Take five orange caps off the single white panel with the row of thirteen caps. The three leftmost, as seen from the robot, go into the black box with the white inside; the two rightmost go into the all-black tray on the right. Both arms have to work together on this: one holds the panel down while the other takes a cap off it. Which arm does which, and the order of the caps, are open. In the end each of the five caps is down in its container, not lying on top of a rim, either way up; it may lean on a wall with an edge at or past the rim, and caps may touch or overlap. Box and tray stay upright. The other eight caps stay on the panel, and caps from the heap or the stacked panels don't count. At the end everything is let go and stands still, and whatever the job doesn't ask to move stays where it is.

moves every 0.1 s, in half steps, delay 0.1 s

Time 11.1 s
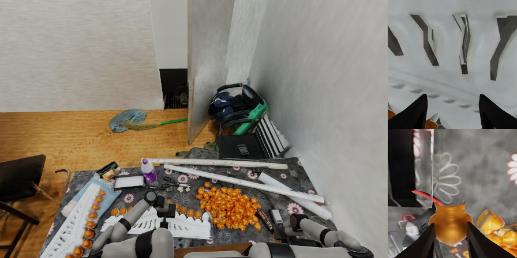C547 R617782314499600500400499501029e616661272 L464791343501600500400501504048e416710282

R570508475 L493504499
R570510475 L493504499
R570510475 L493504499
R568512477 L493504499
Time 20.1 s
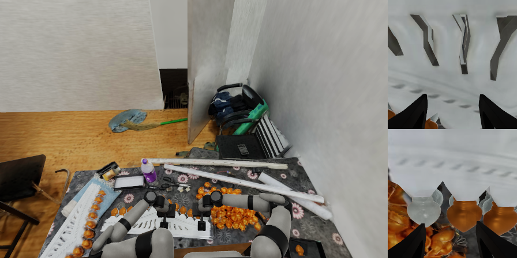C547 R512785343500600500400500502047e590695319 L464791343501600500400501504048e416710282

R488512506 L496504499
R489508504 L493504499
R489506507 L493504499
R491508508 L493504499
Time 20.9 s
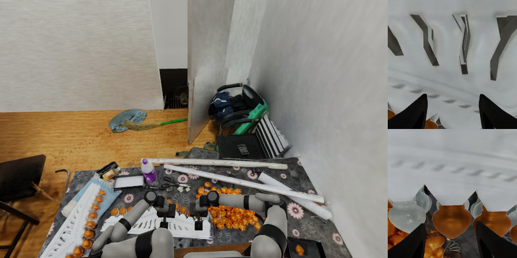C547 R508788343500600500400500502047e587699320 L464791343501600500400501504048e416710282

R502500504 L496504499
R501500506 L493504499
R501500506 L493504499
R501500506 L493504499
L493504499
L493504499
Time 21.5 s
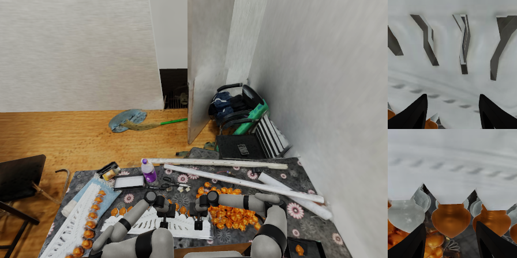C547 R508788344500600500400500502047e587699320 L464791343501600500400501504048e416710282

L493504499
L493504499
L493504499
L493504499
L493504499
R500506503497500500500 L496504499
R499510507497502500500 L494504498
R499514504 L493504499
R496518495 L496504499
R498514493497498500494 L496504499
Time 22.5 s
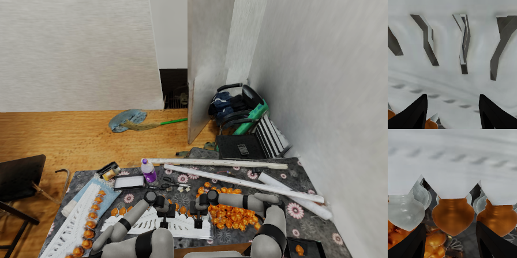C547 R509790346501600500400501505047e586700320 L464791343501600500400501504048e416710282

R498512493497498500494 L493504499
R496506495499500502488 L493504499
R496504495499500502488 L494504498
R496502495499500502488 L494504498
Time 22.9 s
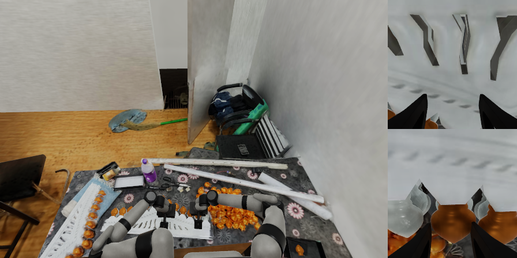C547 R508792346501600499400501504034e585701320 L464791343501600500400501504048e416710282

R501502496499500502488 L496504499
R501496496499500502488 L496504499
R501490496499500502494 L496504499
R501478496500500500494 L496504499
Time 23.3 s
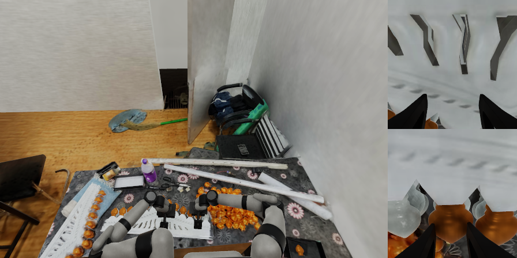C547 R508791346500600499400500504028e585701320 L464791343501600500400501504048e416710282

R501466496500500500494 L494504498
R516460492500498500504 L493504499
R532464492 L496504499
R557474486 L496504499
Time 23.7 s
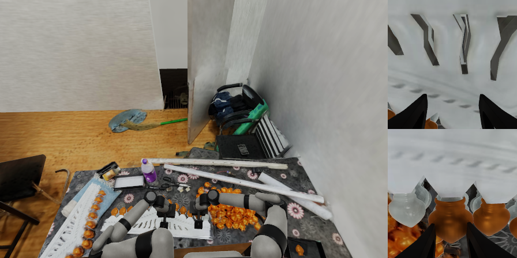C547 R509786345500600499400500504029e588697320 L464791343501600500400501504048e416710282

R567480481 L493504499
R570486475 L493504499
R570488478 L493504499
R570488478 L494504498
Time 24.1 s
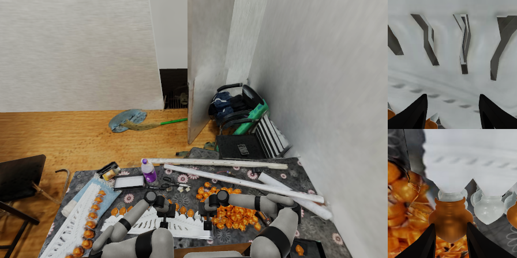C547 R522782341500600499400500504029e597690314 L464791343501600500400501504048e416710282

R570490478 L493504499
R570492478 L493504499
R570492475 L494504498
R568492477 L494504498
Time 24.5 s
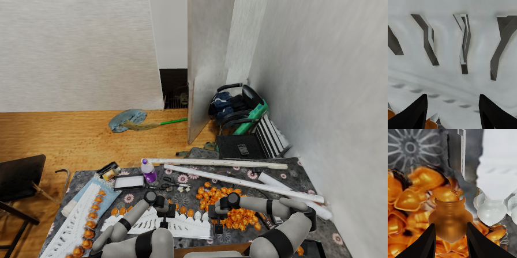C547 R535781337500600500400500504029e605683307 L464791343501600500400501504048e416710282

R568494477 L496504499
R568492477 L496504499
R567494476 L496504499
R566494477 L496504499
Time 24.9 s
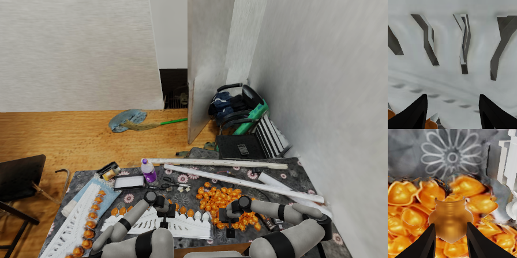C547 R549781333500600500400500504029e611677298 L464791343501600500400501504048e416710282

R567494476 L494504498
R565496475 L493504499
R567496476 L496504499
R567496476 L496504499
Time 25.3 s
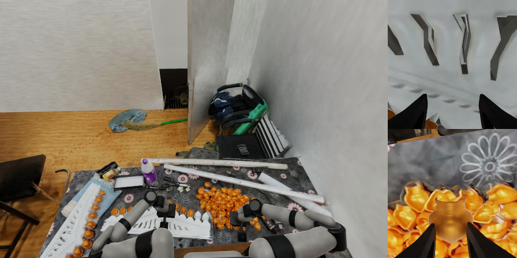C547 R563781329500600500400500504029e615671290 L464791343501600500400501504048e416710282

R567498476 L493504499
R567498476 L493504499
R571500477 L494504498
R571500479 L494504498
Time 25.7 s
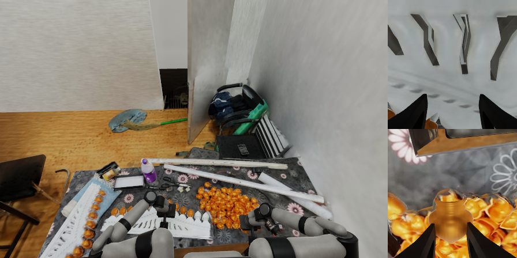C547 R576781324500600500400500503029e616667282 L464791343501600500400501504048e416710282

R570502478 L496504499
R571502477 L496504499
R571502474 L496504499
R569502473 L494504498
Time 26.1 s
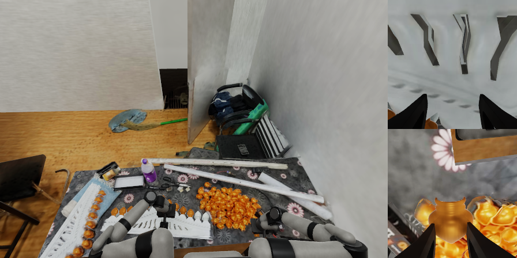C547 R590781321500600500400500503029e617664276 L464791343501600500400501504048e416710282

R569504473 L494504498
R566504473 L496504499
R566506470 L496504499
R567508466 L496504499
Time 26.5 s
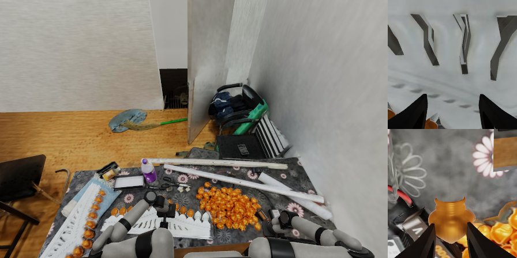C547 R603782317500600501400500503029e617662272 L464791343501600500400501504048e416710282

R568510467 L493504499
R567512469 L494504498
R564512469 L493504499
R563512470 L496504499
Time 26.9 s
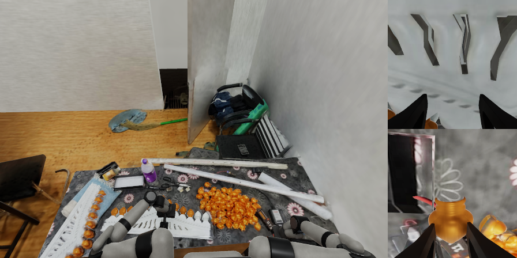C547 R617784312500600500400500502029e618662270 L464791343501600500400501504048e416710282

R559514472 L496504499
R552516475 L494504498
R542514479 L494504498
R531512483502502501500 L496504499
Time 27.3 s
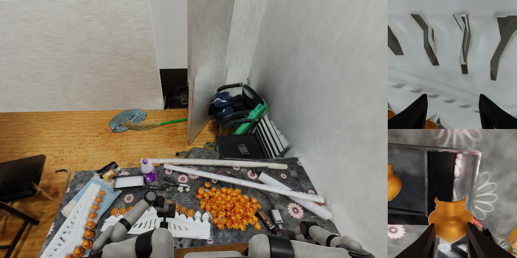C547 R629786307501600500400501503029e618663271 L464791343501600500400501504048e416710282

R521510489 L496504499
R512506491 L496504499
R508508493 L494504498
R506510495 L494504498
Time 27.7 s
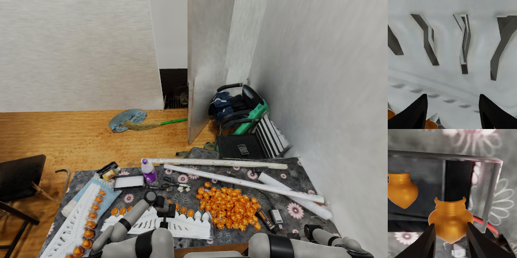C547 R634788306501600500400501504029e618664271 L464791343501600500400501504048e416710282

R508512493 L496504499
R505510494 L496504499
R504510495 L496504499
R504508498 L493504499
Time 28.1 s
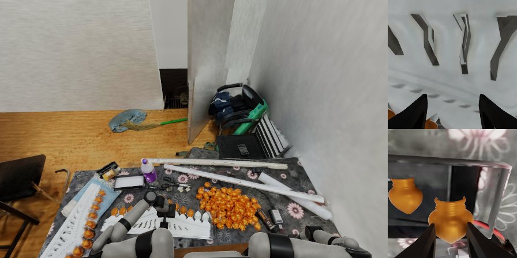C547 R636790304501600500400501504029e618666272 L464791343501600500400501504048e416710282

R505508496 L493504499
R503508500 L493504499
R500504500 L494504498
L493504499
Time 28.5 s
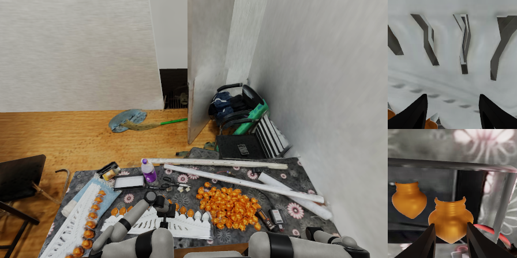C547 R637791304501600500400501504029e619667273 L464791343501600500400501504048e416710282

L496504499
L496504499
L493504499
L494504498
L493504499
L493504499
L494504498
L494504498
L496504499
L496504499
L496504499
R500512500 L496498499
R500524500 L493492499
